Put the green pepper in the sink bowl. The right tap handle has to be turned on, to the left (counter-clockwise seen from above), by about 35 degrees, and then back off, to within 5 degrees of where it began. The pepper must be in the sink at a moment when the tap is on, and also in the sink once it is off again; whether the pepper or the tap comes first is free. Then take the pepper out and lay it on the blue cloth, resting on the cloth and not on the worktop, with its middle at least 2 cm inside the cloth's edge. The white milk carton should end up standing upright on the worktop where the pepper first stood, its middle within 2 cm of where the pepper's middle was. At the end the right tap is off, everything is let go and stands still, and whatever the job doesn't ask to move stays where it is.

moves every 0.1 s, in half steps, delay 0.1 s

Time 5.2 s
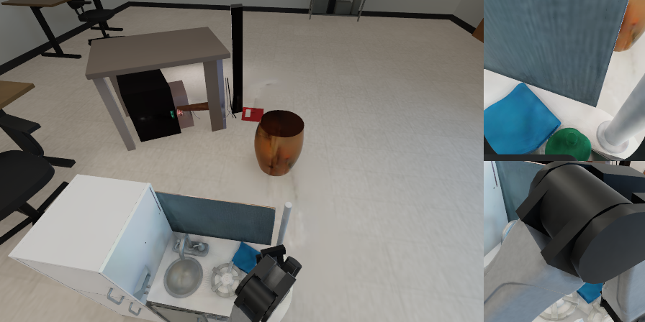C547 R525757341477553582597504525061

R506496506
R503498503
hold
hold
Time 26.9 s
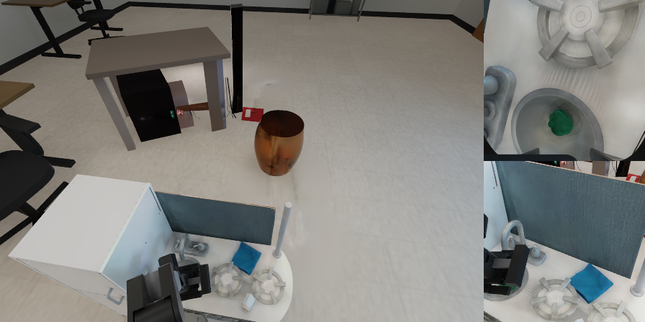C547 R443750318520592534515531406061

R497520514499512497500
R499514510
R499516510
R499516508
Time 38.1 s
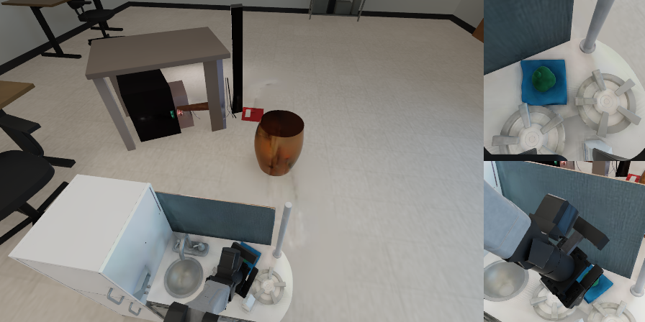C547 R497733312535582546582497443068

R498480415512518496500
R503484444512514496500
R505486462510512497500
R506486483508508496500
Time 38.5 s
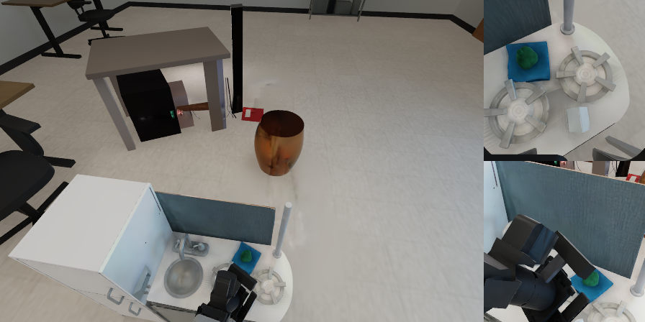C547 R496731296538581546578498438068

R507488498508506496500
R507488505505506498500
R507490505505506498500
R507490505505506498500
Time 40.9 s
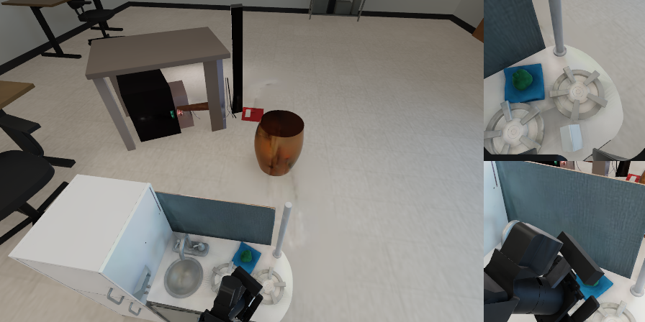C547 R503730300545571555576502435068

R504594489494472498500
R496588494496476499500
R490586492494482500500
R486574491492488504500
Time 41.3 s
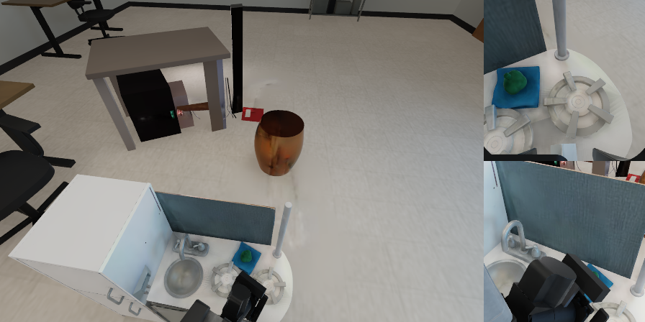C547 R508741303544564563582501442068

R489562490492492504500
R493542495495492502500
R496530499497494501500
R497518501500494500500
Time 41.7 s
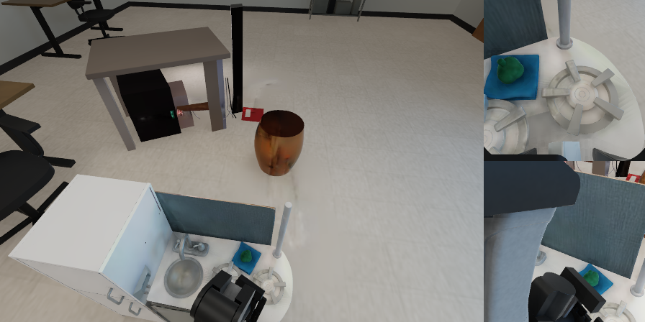C547 R508749303543565563583500444068

R497512501
R495510496497494503500
R494508498497494503500
R496508499497494501500
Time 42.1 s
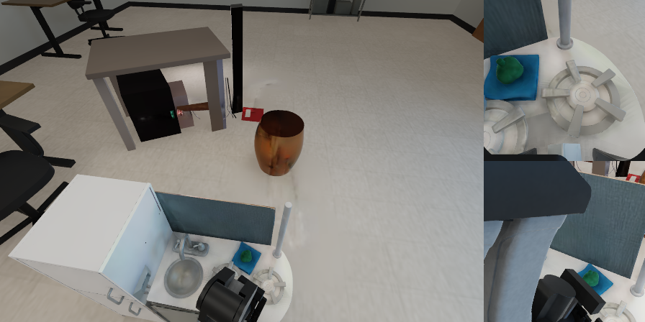C547 R508750303543565563583500444068

R494508498497494501500
R495508496
R498504499
hold
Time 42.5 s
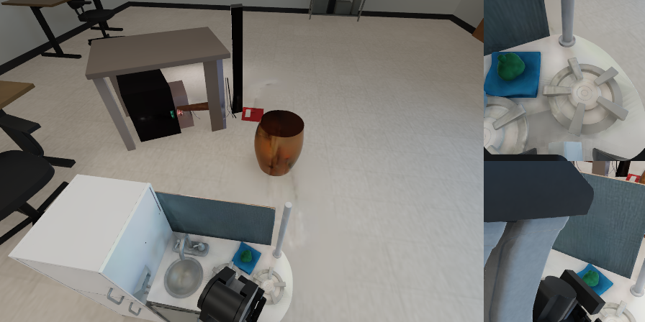C547 R508751303541565563584500446068

hold
hold
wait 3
R500500500500502500493
R500498500500502500493
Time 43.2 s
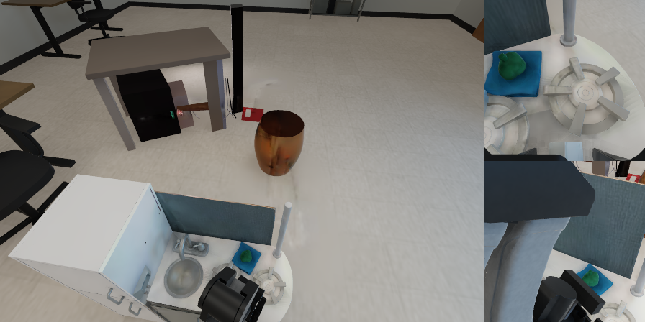C547 R507751303540566564585500447065

R500498500500502500487
R500498500500500500487
R500498500500500500487
R500498500500500500487
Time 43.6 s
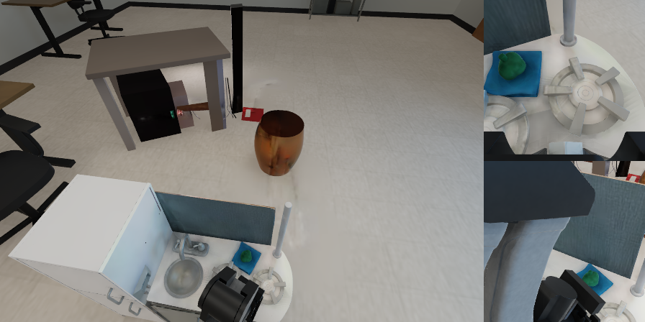C547 R507751303540566564585500447043

R500498500500500500487
R500498500500500500487
R500490500500500500493
R500482500500500500487
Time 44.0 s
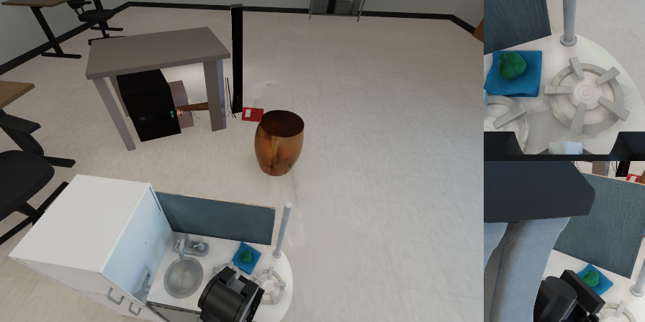C547 R507751303540566563585500447034

R501462503503500499493
R504442508505500498493
R512428526508500496493
R521424542508500496490
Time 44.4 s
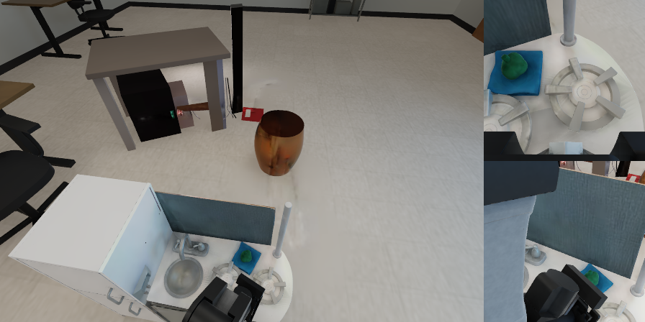C547 R507747302539569561585500447033

R543436583508502494490
R559442621511502493490
R568462637510504495490
R565486633505504498490
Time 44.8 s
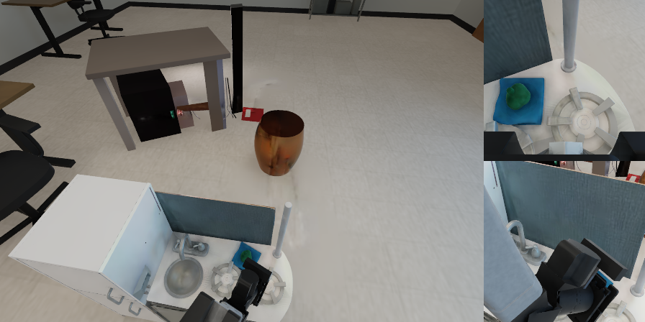C547 R514737315540567563584500446033

R556506622
R552512616
R541526595
R531540575
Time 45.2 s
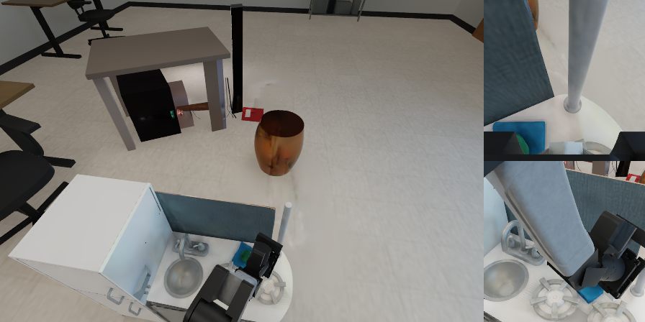C547 R525736336541566563584500445033

R514550539
R503550520
R498530512
R498514512
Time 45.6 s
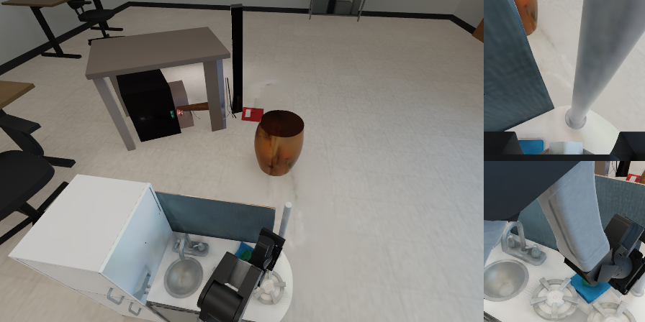C547 R528743341541567563584500445033

R500506513
R500504513
R500504513
R500504513
R499506508
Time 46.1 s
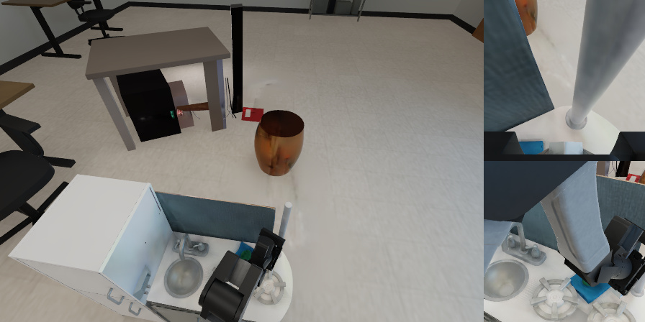C547 R528744342541566563584500445033

R499504504
hold
hold
hold
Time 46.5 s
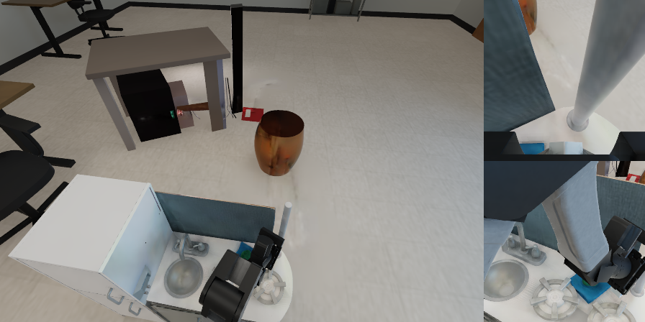C547 R528744343542566563583500445033

R499512502
R499524502
R496536499
R495542496
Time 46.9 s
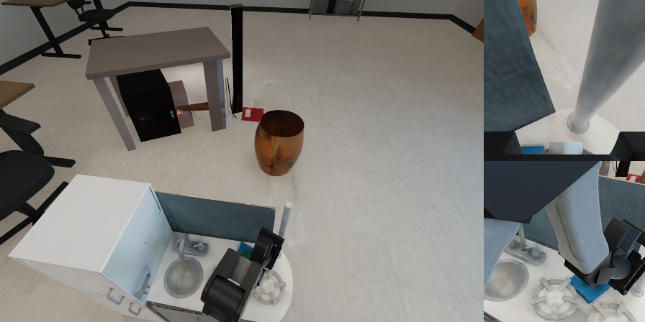C547 R528746343542565563583500445033

R496532499
R496524499
R499510502
hold
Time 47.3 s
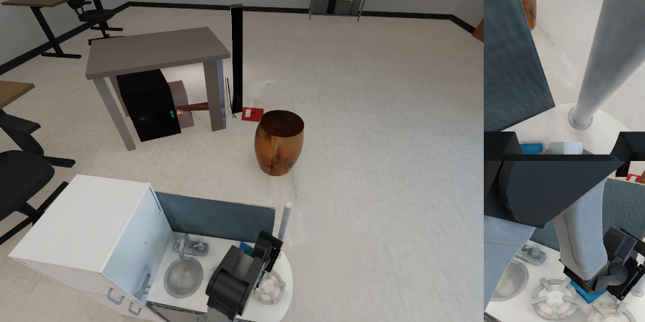C547 R528751343542566563583500445033

R497504497
R497504497
R497504497497500501532
R497504497497500501532
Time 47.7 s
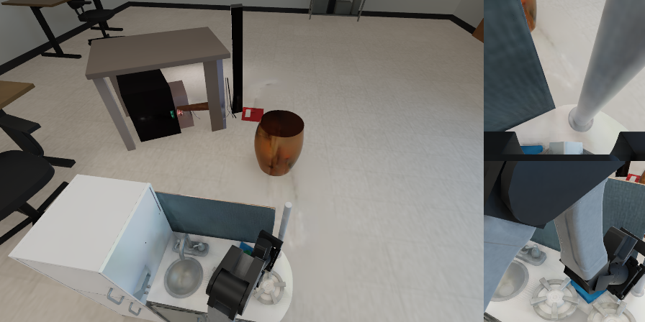C547 R528751344542565563583500445037

R497504497497500501523
R499504496
R499502496
hold
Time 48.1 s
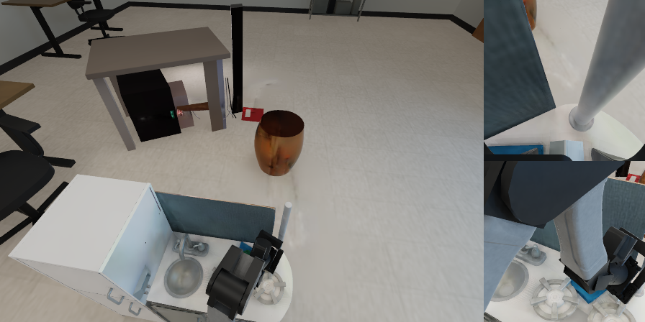C547 R528751343542566563583500445064

hold
hold
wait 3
R496484494
R490470486
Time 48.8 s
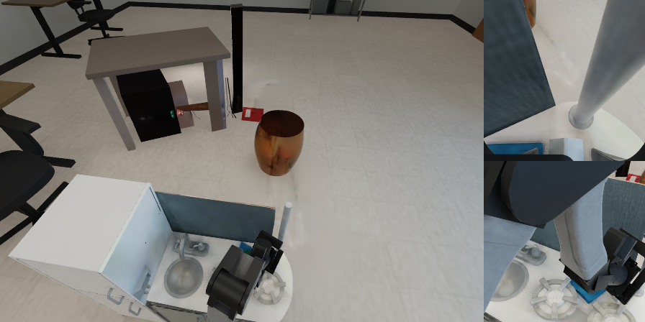C547 R527752343541567562583500445064

R480436467
R468404453
R461394448508500496500
R459404447508500496500
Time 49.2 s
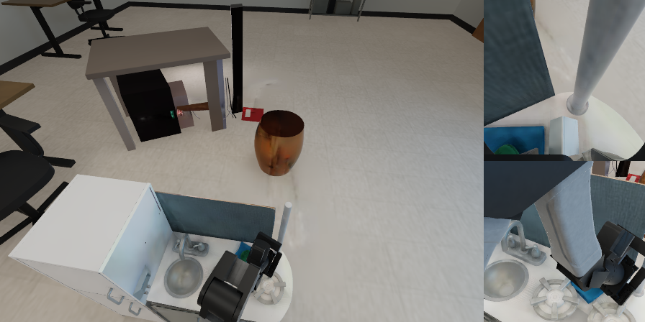C547 R524744337541568561583499444064

R464440447
R469466451
R480484467
R485492478
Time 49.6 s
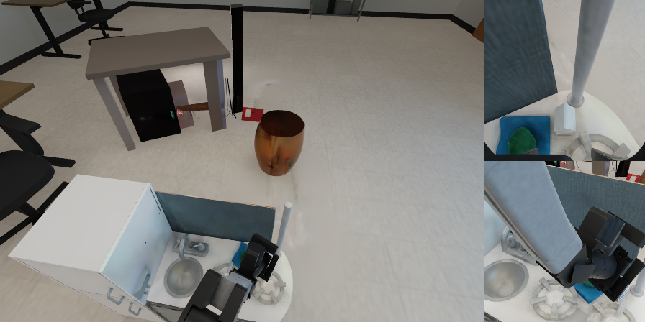C547 R520734331542566562583500444064

R490494486
R490494486
R490494486
R494494492
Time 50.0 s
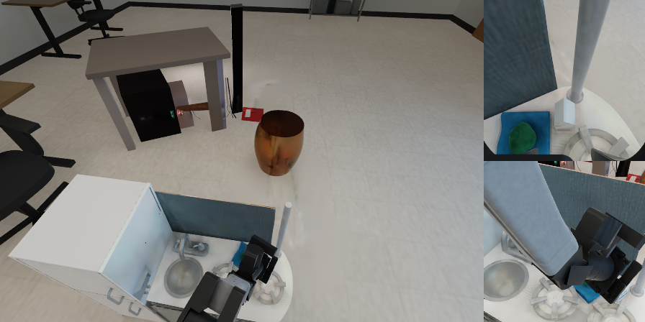C547 R519734329542567562583500444064

R497496497
hold
hold
hold
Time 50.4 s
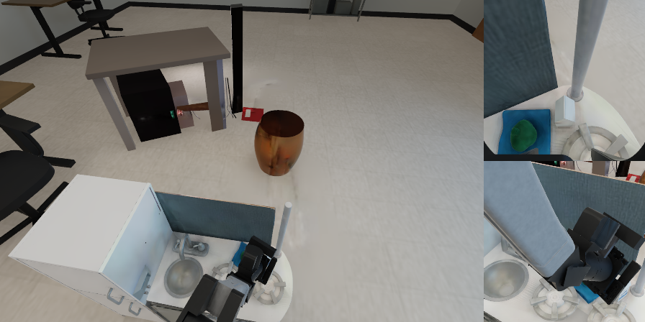C547 R518734329542567562583500444064

hold
hold
hold
hold
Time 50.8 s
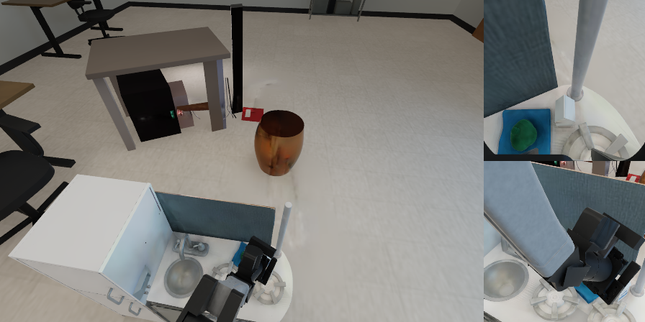C547 R518734329542567562583500444064

hold
hold
hold
hold
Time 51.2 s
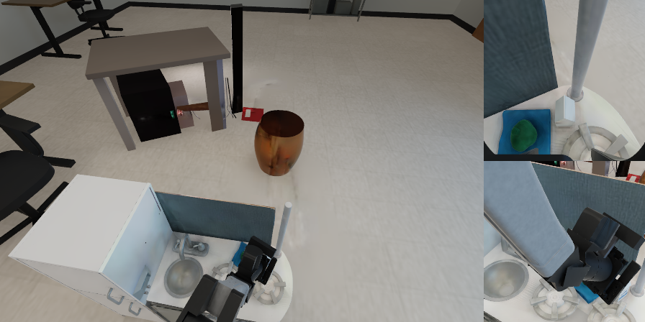C547 R518734329542566562583500444064

hold
hold
hold
hold
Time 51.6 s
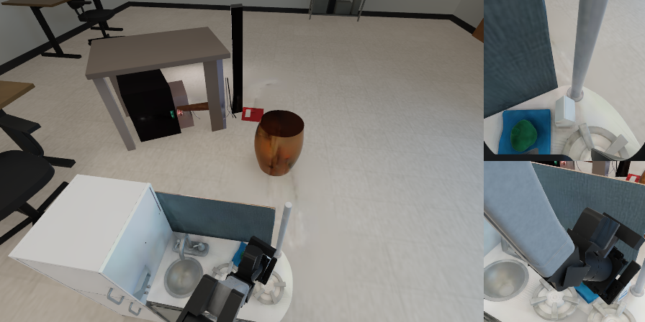C547 R518734329542566562583500444064

done
